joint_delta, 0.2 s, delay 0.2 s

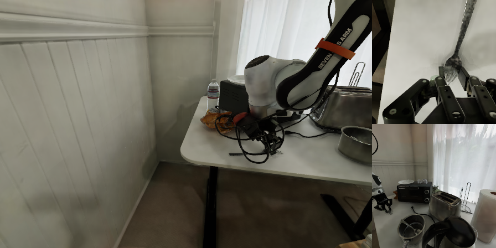R joints 36 28 0 -126 -29 140 151, 419 252 20, 1 -35 -94, 100 1 0, 29. Camera -93 667 416, 88 -15 -45, -17 -98 -1

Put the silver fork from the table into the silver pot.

R512505487501507506489486
